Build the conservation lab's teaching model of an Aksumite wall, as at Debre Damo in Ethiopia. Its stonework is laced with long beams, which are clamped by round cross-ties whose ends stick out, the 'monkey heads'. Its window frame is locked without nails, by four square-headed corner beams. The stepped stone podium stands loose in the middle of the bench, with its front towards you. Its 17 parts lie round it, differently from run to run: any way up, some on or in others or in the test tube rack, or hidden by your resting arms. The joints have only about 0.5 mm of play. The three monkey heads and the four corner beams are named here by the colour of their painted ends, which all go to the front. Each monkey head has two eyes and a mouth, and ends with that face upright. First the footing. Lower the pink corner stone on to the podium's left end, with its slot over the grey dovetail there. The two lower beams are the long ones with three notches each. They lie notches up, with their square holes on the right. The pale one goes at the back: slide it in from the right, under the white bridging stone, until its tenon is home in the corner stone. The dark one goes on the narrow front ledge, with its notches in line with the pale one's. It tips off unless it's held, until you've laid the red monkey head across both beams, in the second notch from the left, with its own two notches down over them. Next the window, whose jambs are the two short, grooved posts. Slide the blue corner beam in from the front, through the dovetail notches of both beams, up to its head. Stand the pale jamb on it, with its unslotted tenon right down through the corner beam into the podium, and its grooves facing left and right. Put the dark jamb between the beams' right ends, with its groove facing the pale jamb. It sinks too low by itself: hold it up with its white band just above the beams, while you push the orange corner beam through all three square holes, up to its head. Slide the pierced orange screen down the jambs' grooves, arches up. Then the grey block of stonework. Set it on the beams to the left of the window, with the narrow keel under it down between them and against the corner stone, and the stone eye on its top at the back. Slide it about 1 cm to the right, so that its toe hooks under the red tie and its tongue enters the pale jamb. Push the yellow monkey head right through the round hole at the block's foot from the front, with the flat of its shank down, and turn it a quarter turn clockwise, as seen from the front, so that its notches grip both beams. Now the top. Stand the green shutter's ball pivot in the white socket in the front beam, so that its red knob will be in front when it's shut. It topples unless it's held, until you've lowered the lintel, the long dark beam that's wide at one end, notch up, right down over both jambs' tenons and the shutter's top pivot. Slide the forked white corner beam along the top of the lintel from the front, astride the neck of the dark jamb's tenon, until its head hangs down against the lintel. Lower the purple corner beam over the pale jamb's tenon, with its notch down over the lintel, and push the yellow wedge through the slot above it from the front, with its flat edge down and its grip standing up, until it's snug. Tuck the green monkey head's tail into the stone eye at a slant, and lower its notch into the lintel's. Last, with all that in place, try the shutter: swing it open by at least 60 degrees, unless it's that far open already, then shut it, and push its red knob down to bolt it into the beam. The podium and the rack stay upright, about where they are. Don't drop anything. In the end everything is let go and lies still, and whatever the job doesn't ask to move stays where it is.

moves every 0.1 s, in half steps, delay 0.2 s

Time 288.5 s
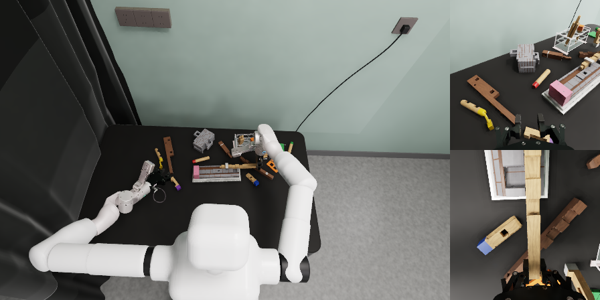C557 R555811428501600499493501600017e577717357 L438791405547542578586500448026e372722294

R485502497
R483502498
R480502498
R482500496
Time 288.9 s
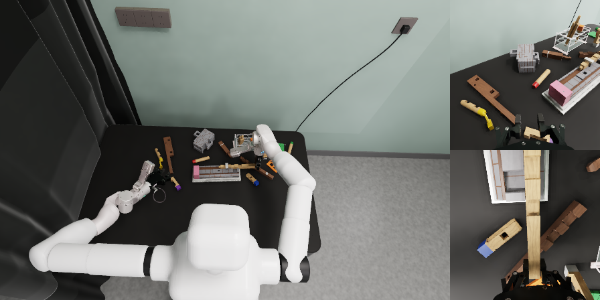C557 R553812428502600499494501600017e576717358 L438791405547542578586500448026e372722294

R492502499
hold
hold
hold
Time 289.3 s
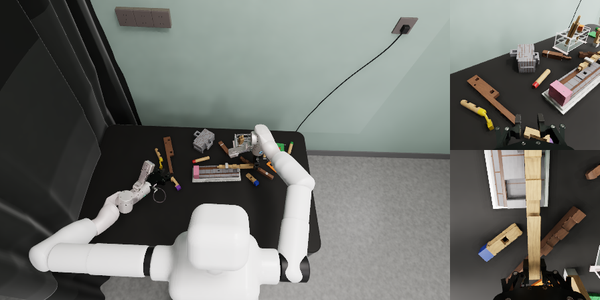C557 R551811427502600499493501600016e576717358 L438791405547542578586500448026e372722294

hold
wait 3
R497500500502500499514
R499500498502500499505
hold
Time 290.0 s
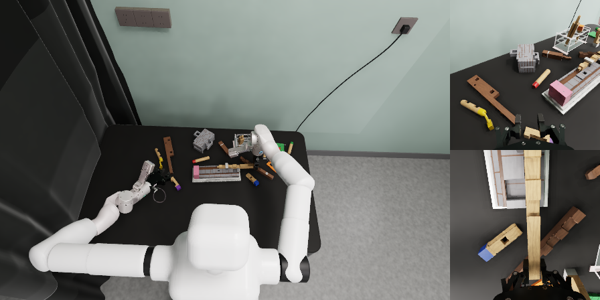C557 R551812428502600500493500600020e575717358 L438791405547542578586500448026e372722294

R504496502
R504498502
hold
hold
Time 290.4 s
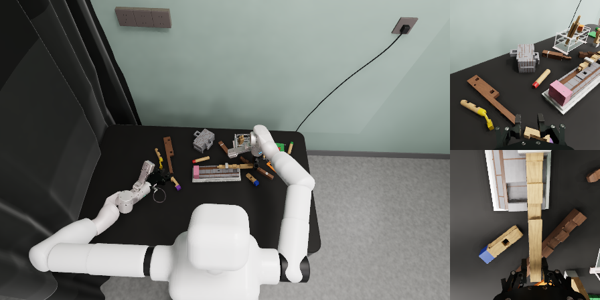C557 R550812427502600500493500600022e576717358 L438791405547542578586500448026e372722294

R520502502
R538506503
R551508503
R552510502
R531506501499500498485
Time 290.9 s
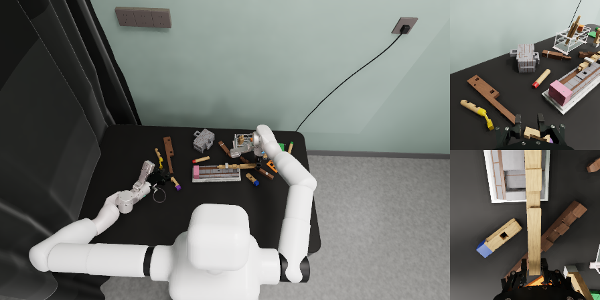C557 R555812428502600500493500600022e577717357 L438791405547542578586500448026e372722294

R513504500499500498485
R499502498500500500491
hold
hold
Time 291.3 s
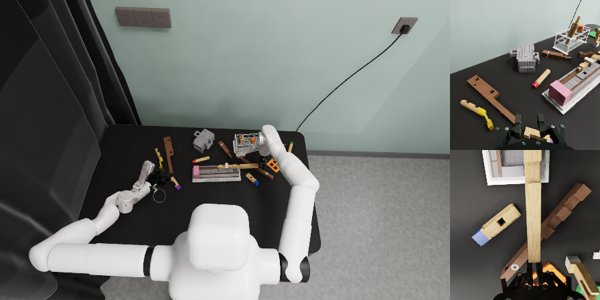C557 R560813428502600500493500600005e579717357 L438791405547542578586500448026e372722294

hold
hold
R489502499
R476502499
R456500496
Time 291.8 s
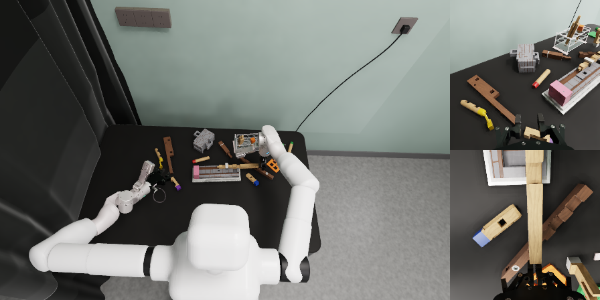C557 R560813428502600500493500600004e579717357 L438791405547542578586500448026e372722294

R445500495
R437500494
R437500494
R437502494
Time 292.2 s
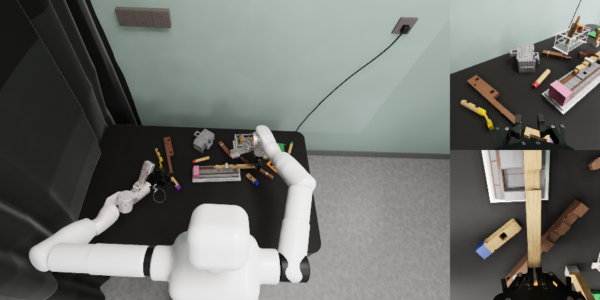C557 R551813428503600500494500600004e575717358 L438791405547542578586500448026e372722294

R442502495
R462502497
R469502496
R472500497
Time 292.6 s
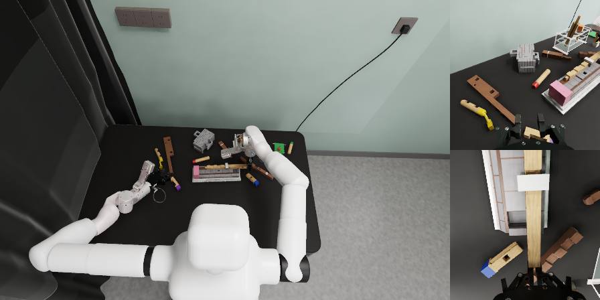C557 R541813427503600500493500600004e570718359 L438791405547542578586500448026e372722294

R469500496
R475502497
R480502498
R482502496
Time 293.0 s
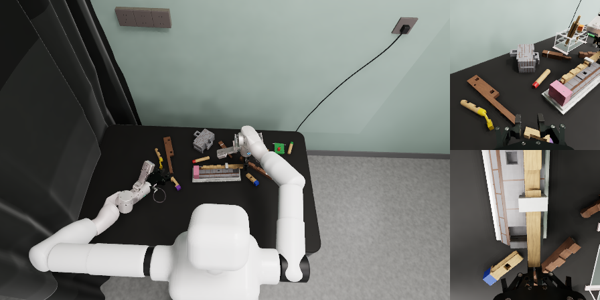C557 R537813427503600500493500600004e567718359 L438791405547542578586500448026e372722294

R482500496
R488500497
R488500497
R485502497
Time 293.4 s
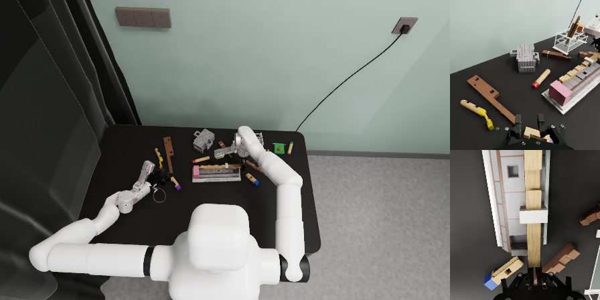C557 R534813426503600500493500600004e565718359 L438791405547542578586500448026e372722294

R486502498
R492502499
hold
R496500498
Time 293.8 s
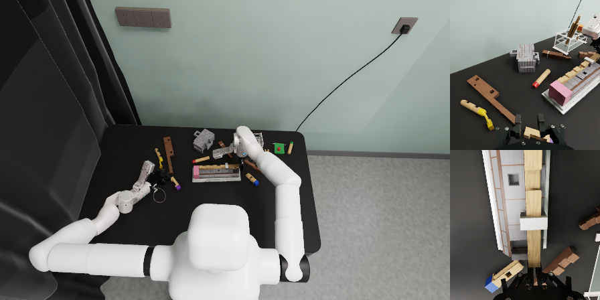C557 R532813426503600500493500600004e564719359 L438791405547542578586500448026e372722294

R498500497
R498500497
hold
hold
hold
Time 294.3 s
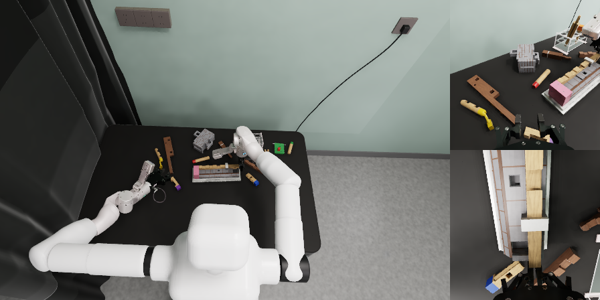C557 R532813426503600500493500600004e565718359 L438791405547542578586500448026e373724294

R513488500500502503500 L513514523502512506505
R528476501 L525530544504524512505
R530476502501504502500 L519522544503518508500
R535490496503512510500 L517522545502516509500
R546502487505520516500 L524532550501522514500
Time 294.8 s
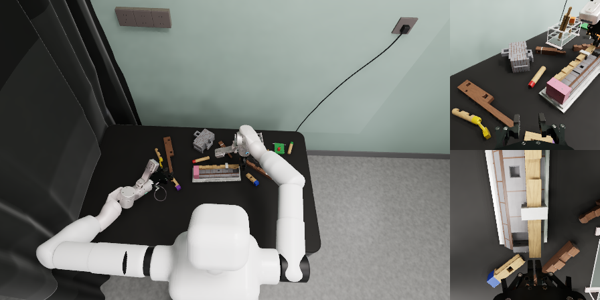C557 R535810426501600500494500600004e569717359 L441795409553544573579505439030e374730298

R550504489504520515500 L522526547500518510500
R543504487502518516526 L522526547499516511500
R547506486505522519526 L524538547495520517500
R547506488504518515518 L524528540496516514500
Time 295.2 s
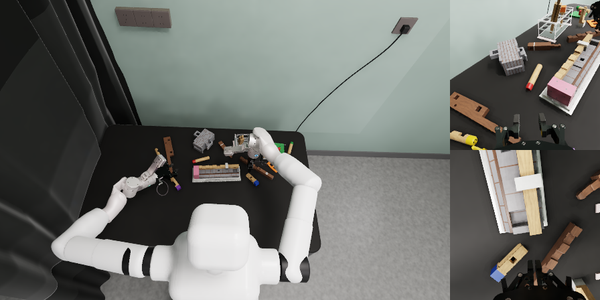C557 R543810424489599504508497600012e584715355 L446803418559550563568512428031e379740307

R547506486504520515500 L525528541494516515500
R550508483505524519500 L530538545489520519500
R544508485503518513500 L524522537491514512500
R544508485502518516500 L523516538491512515500
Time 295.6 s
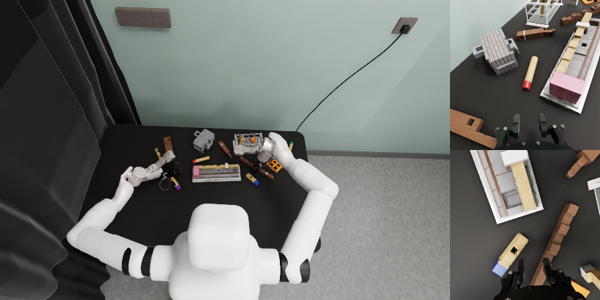C557 R552811422480597510522495597030e596716350 L450810424560560553557514419031e385746317

R549506484505524522500 L525530539485516522500
R574512480505532522500 L538522542481518525500
R564512480505528522500 L531512539482516522500
R540508486503516513500 L519500528490508513500
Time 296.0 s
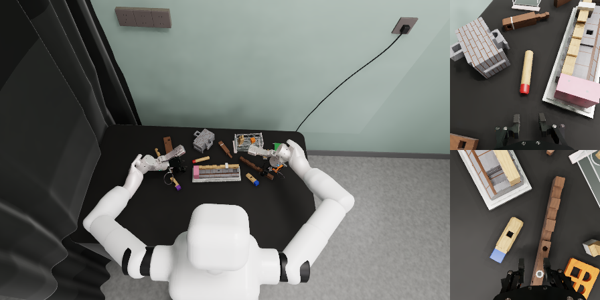C557 R564812419468593518541496591030e610719340 L457818431556574537544511411031e395747331

R534508488503514510500 L513496520491504512500
R528504491504514512500 L510500513488506514500
R536508487503514510500 L514494514490506513500
R525506490502510509500 L511494514493504511500
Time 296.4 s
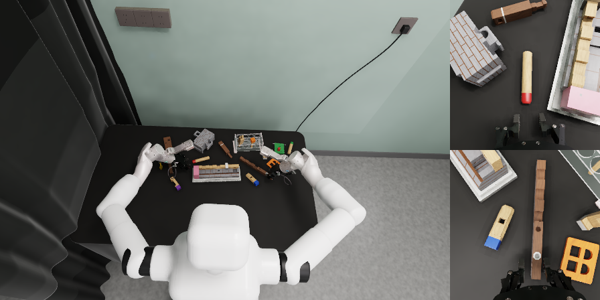C557 R570813418462589524551498586030e617721332 L460819434551582528538508408031e403745341

R518504494501508507500 L506496511495502509500
R509504495 L506494508492502509500
R503502498 L508490507490502510500
L510486510491502512500
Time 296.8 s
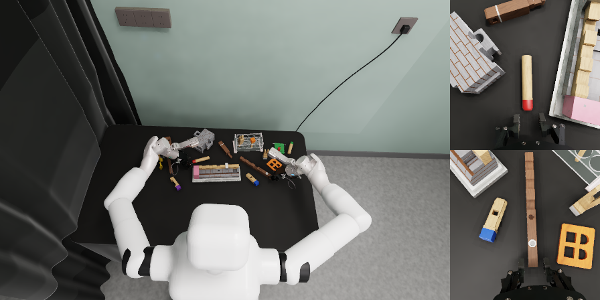C557 R575814416459587528557500582030e621722328 L462818436545587520534504406031e411742348

L510486510491502512500
L509488508493502511500
L505492506497500505500
L501496504
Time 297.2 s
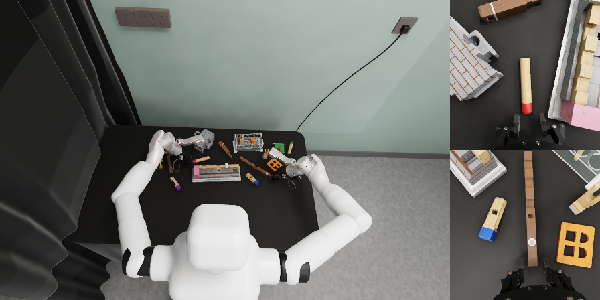C557 R575814416459587528557500582030e621722327 L464816437539591514533500406031e416739352

L497498502
hold
hold
R495514504 L504512505500500503500
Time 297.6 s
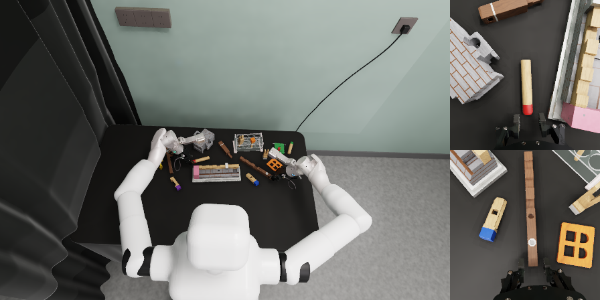C557 R575814416459587528557500582030e621722328 L464816437538592513533500406031e419738353

R489522506 L508522504
R489522506 L510520503501502502500
R492518506 L506520501
R493516508 L504518502
R492514506 L506518501
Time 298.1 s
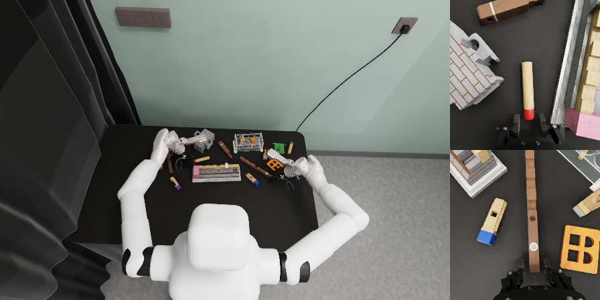C557 R573818417459587528557500582030e619724329 L466819438537592513533500405031e422739354

R495510504 L503512500
R495510504 L503512498
R495510507 L503514500
R495512507 L506518501
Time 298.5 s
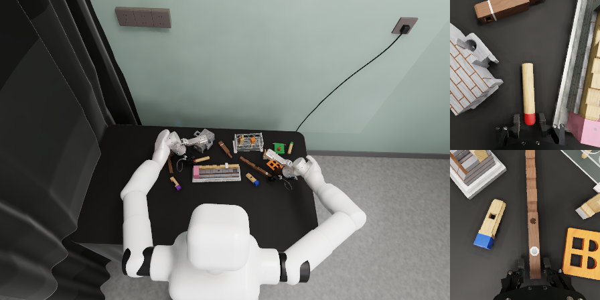C557 R572820417459587528557500582030e618725331 L467821439537592513533501405031e424739355

R497508505 L503514500
R498504501500500500470 L502508499500500503469
R500500503500500500470 L499504498501500502469
R501500502502500499482 L500502497500500500481
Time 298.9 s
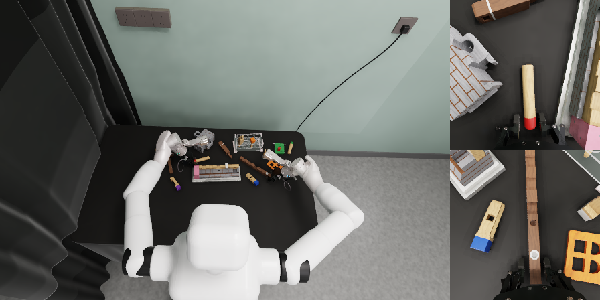C557 R571822418459587528557500582024e617726332 L467823439537592513533501405025e426740355

R501500502502500499485 L498502497500500500484
R500500500500500500485 L497502500500500500484
R500500500500500500485 L497502500500500500484
hold
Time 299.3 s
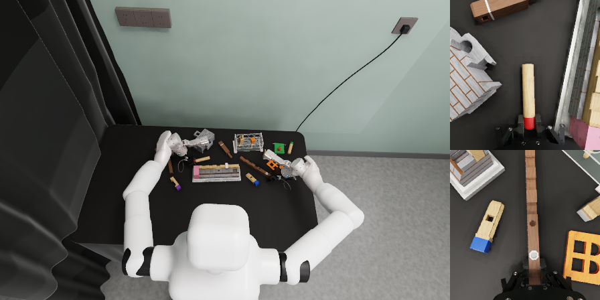C557 R571822418459587529557500582016e617726332 L468823439536592513532501405017e426740355

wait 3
L501480504
L502460509
L515442526508496494490
L528440536514494489490
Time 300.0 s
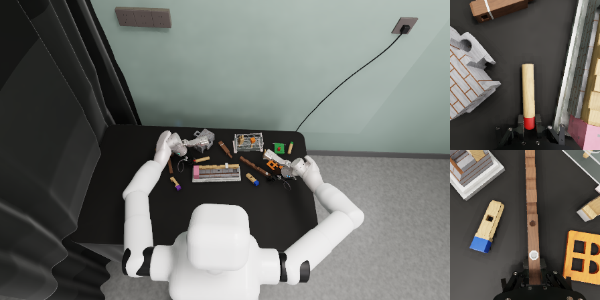C557 R571822418459587529557500582016e617726332 L468821439536592513532500405017e425740355

L548440541520492480490
L559440545523488474490
L557442539522486473490
L551442536519484472490
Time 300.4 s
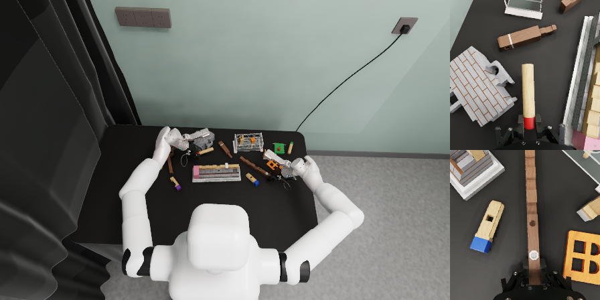C557 R571822418459587529557500582016e617726332 L476809448546584527539509408017e422739354

L546438533519482472490
L544436529517480474490
L537436524515478473490
L533436522513478472490
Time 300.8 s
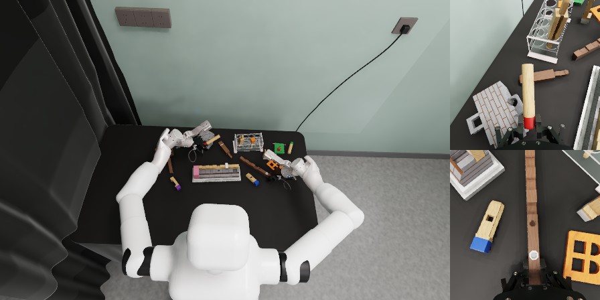C557 R571822418459587529557500582016e617726332 L485798454555572543551512415017e419743351

L524440517509476473490
L517444512505474473490
L509448505503472475490
L504454499499472476490
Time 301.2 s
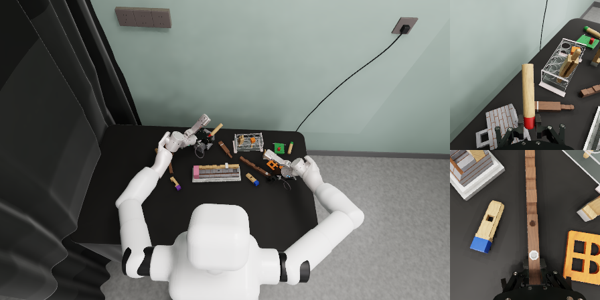C557 R571822418459587529557500582016e617726332 L490784460558555560569506428017e417750347

L497466490494472477490
L493470485493470478490
L492482473488470481490
L491488466485472484490
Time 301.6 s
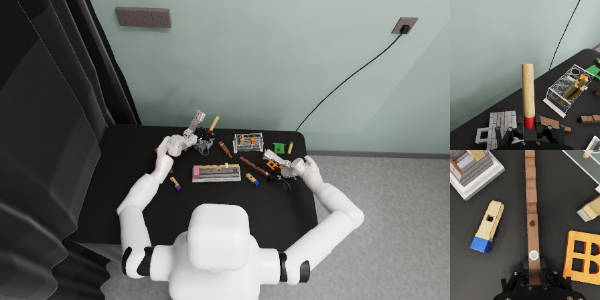C557 R571822418459587529557500582016e617726332 L489778459552549570582494443017e417756342

L487498457482472486490
L483506450479474489490
L484516441477476490490
L483520437477478493490
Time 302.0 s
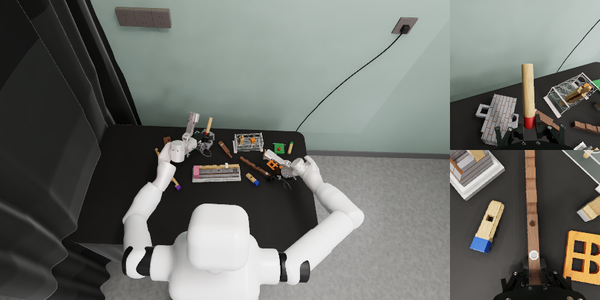C557 R571822418459587529557500582016e617726332 L484777451539555574592479467017e422767335

L494514454483488495490
L493512455485490497490
L485516443480486500490e521520478
L491518441479488499490e515516480
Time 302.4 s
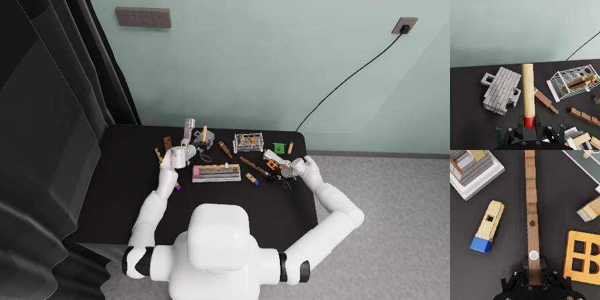C557 R571822418459587529557500582016e617726332 L481781442532563571595474481017e429774330

L485518443481492502490
L486520437480492503490
L486522434480490503490
L489518435480492503490e325422531
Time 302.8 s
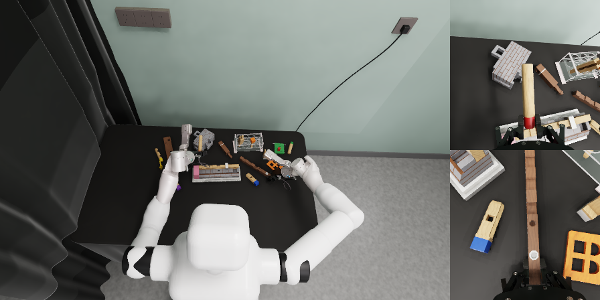C557 R571822418459587529557500582016e617726332 L477786429525574562596474493017e431776326

L487520431477492506490e253362558
L446530431476490519490e280340557
L442528452484492518490e380390526
L470508468491498512490
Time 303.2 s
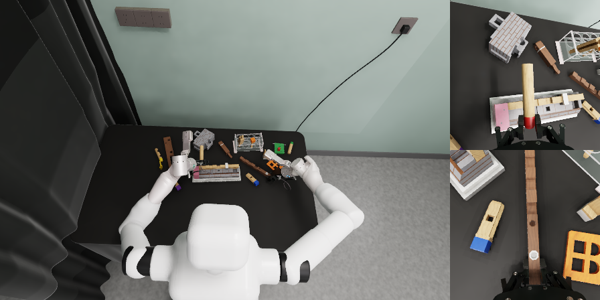C557 R571822418459587529557500582016e617726332 L476791414521584550596474504017e412766329

L490502467492500506490
L489504470492498506490e469446512
L490502477494498505490e474450513
L490498485497500505490
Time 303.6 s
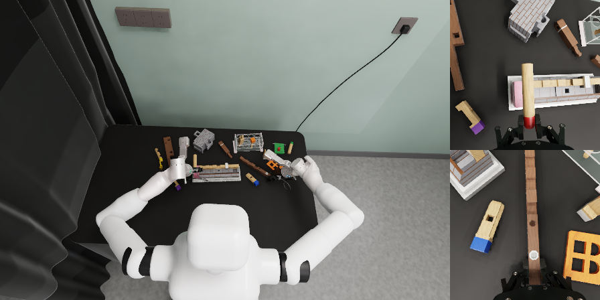C557 R571822418459587529557500582016e617726332 L472793407516588544598479507017e399753332

L494498487
L497500487497500502490
L496500485e486466508
L494498489497498502490e486464508
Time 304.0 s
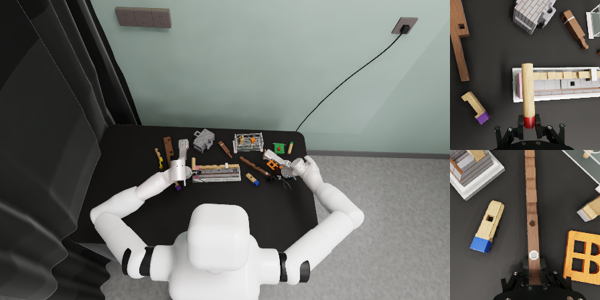C557 R571822418459587529557500582016e617726332 L471794404513590542598482508017e396747333

L494498489
L496496495
hold
Le497484505
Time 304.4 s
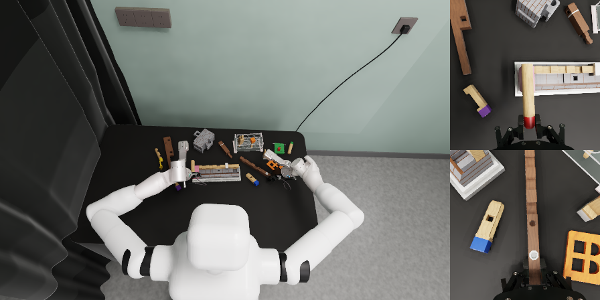C557 R571822418459587529557500582016e617726332 L470794401512591540598483509017e394742334

Le498486507
L500496503
hold
hold
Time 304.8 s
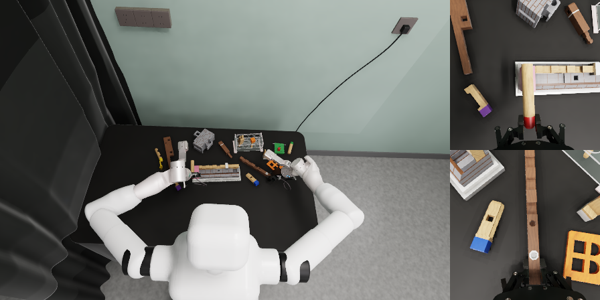C557 R571822418459587529557500582016e617725332 L470794401512591540598484509017e393741334

hold
R500478497
R499458493
R483432495500494500490
R468418495501488502490
R436416502502476503490
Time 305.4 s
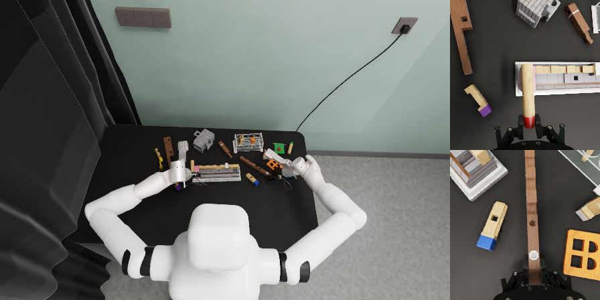C557 R571817417459587528556500583016e618723331 L470794401512591540598484509017e393741334

R414426504502468503490
R410448505504466502490
R421468506504470502490
R434482504501474502490e468504533
